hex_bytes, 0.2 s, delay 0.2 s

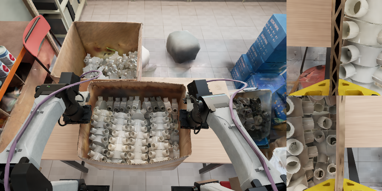R 176 638 266, -8 98 18, 100 8 -4, 5. L -236 637 282, 4 99 11, 100 -5 5, 4. Camera 993, 0 85 53, 100 0 0

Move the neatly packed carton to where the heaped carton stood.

7E756B83B8318337FDFFF84159C7EA7E381B7F4FFF
